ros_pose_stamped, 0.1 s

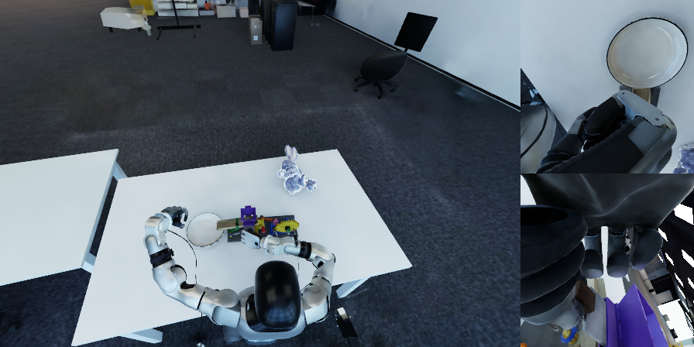R 303 64 124, 73 3 -68, 5 -100 1, 17, tips 7 -82 133, 6 -111 132, 13 -77 86, 27 -80 86, 39 -82 70. L 307 321 229, -9 -33 -94, 100 -5 -7, 15, tips 9 79 132, 5 106 131, 10 78 86, 25 81 82, 38 84 71. Camera -129 50 1011, 66 -4 -75, -4 -100 2
right_pose: {position: {x: 0.3031, y: 0.0641, z: 0.1237}, orientation: {x: -0.916, y: -0.028, z: -0.400, w: 0.005}}
right_gripper: {position: 0.0170}
right_thumb: {thumb_x: 0.0072, thumb_y: -0.0817, thumb_z: 0.1330}
right_index: {index_x: 0.0064, index_y: -0.1112, index_z: 0.1315}
right_middle: {middle_x: 0.0130, middle_y: -0.0766, middle_z: 0.0864}
right_ring: {ring_x: 0.0275, ring_y: -0.0795, ring_z: 0.0861}
right_little: {little_x: 0.0394, little_y: -0.0823, little_z: 0.0701}
left_pose: {position: {x: 0.3065, y: 0.3213, z: 0.2286}, orientation: {x: 0.710, y: 0.683, z: -0.149, w: 0.092}}
left_gripper: {position: 0.0148}
left_thumb: {thumb_x: 0.0092, thumb_y: 0.0786, thumb_z: 0.1317}
left_index: {index_x: 0.0050, index_y: 0.1062, index_z: 0.1308}
left_middle: {middle_x: 0.0103, middle_y: 0.0780, middle_z: 0.0856}
left_ring: {ring_x: 0.0246, ring_y: 0.0807, ring_z: 0.0816}
left_little: {little_x: 0.0382, little_y: 0.0840, little_z: 0.0709}

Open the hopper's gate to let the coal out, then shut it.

right_pose: {position: {x: 0.3131, y: 0.0636, z: 0.1238}, orientation: {x: -0.914, y: -0.023, z: -0.405, w: -0.002}}
right_gripper: {position: 0.0000}
right_thumb: {thumb_x: 0.0071, thumb_y: -0.0814, thumb_z: 0.1331}
right_middle: {middle_x: 0.0129, middle_y: -0.0766, middle_z: 0.0863}
right_ring: {ring_x: 0.0275, ring_y: -0.0795, ring_z: 0.0863}
left_pose: {position: {x: 0.3066, y: 0.3211, z: 0.2286}, orientation: {x: 0.710, y: 0.682, z: -0.149, w: 0.092}}
left_gripper: {position: 0.0182}
left_thumb: {thumb_x: 0.0093, thumb_y: 0.0788, thumb_z: 0.1315}
left_index: {index_x: 0.0050, index_y: 0.1059, index_z: 0.1307}
left_middle: {middle_x: 0.0102, middle_y: 0.0780, middle_z: 0.0854}
left_little: {little_x: 0.0382, little_y: 0.0840, little_z: 0.0708}
